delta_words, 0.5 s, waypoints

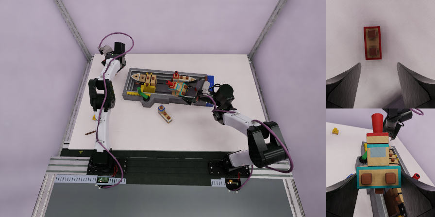R 81 701 485, -94 -9 33, 34 -36 87, 63. L -330 871 768, -54 67 51, 67 -2 74, 61. Camera 935, -1 88 48, 100 2 0

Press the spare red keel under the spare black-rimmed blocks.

R right 0 tipaway 0 close 41 L left 7 down 3 near 3 ccw 2 tipleft 2 open 1
